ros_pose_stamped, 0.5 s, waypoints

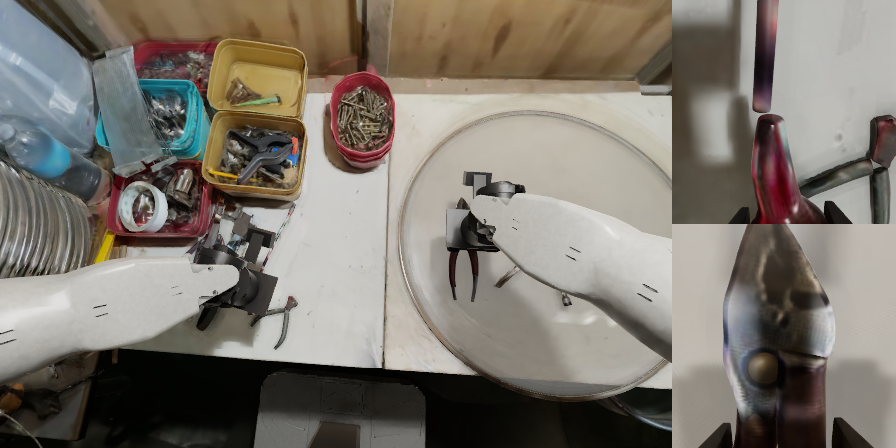R 499 -232 47, 8 -1 -100, 1 -100 1, 40. L 363 147 63, -1 0 -100, -20 -98 0, 29. Base. Camera 297 -54 777, 28 9 -96, 8 -99 -7
right_pose: {position: {x: 0.4995, y: -0.2321, z: 0.0470}, orientation: {x: 0.999, y: 0.004, z: 0.042, w: 0.003}}
right_gripper: {position: 0.0399}
left_pose: {position: {x: 0.3626, y: 0.1467, z: 0.0628}, orientation: {x: 0.995, y: -0.102, z: -0.006, w: 0.001}}
left_gripper: {position: 0.0288}
base: {forward: 0.0000, left: 0.0000, turn_left: 0.000}

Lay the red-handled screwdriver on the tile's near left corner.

right_pose: {position: {x: 0.5000, y: -0.2307, z: 0.0479}, orientation: {x: 0.999, y: 0.004, z: 0.042, w: 0.002}}
right_gripper: {position: 0.0000}
left_pose: {position: {x: 0.3652, y: 0.1487, z: 0.0725}, orientation: {x: 0.995, y: -0.104, z: -0.004, w: -0.001}}
left_gripper: {position: 0.0000}
